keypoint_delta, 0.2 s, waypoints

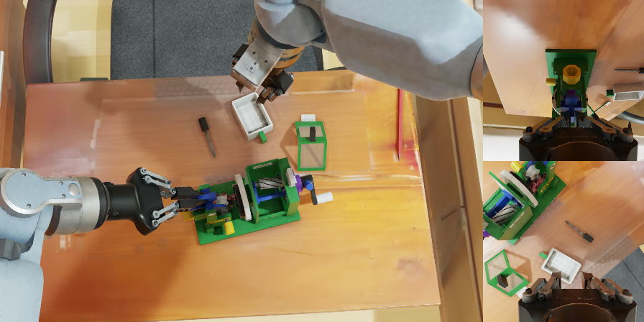R 14 997 434, -17 99 3, -81 -16 57, 29. L -58 985 260, 77 61 20, -25 0 97, 8. Camera 1099, 0 95 31, 100 0 0

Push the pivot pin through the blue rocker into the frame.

R480508488507500517506502499 L500500500502500492498500508
